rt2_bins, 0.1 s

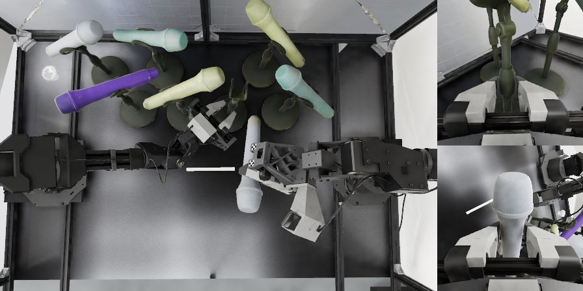R -7 -85 328, -12 64 -76, 33 75 58, 34. L 181 -63 131, 68 -70 -20, -72 -69 -3, 24. Camera 4 -14 927, 8 -1 -100, 0 -100 1

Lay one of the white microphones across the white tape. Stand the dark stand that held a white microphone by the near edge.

0 124 118 124 127 126 130 255 120 131 134 128 128 121 255
